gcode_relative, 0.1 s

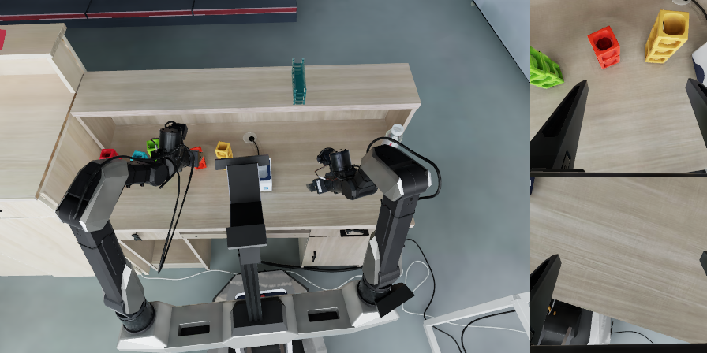R 326 -256 140, 54 18 -82, 22 -97 -6, 106. L 421 170 247, 70 -19 -69, -24 -97 3, 71. Camera -190 -30 1108, 50 -3 -87, -10 -99 -2

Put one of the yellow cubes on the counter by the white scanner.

T2 G91 G1 X2.2 Y-4.3 Z-5.2 A0.2 B0.5 C-0.2 S70.0
